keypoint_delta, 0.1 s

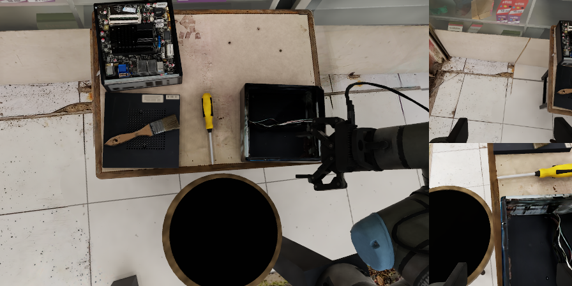R 267 641 62, -56 83 1, 3 1 100, 88. L -333 308 -67, -13 87 47, 97 2 23, 87. Camera 730, 13 98 13, 99 -13 0

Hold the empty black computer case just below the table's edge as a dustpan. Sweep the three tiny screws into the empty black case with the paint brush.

R500506496501500499495497499
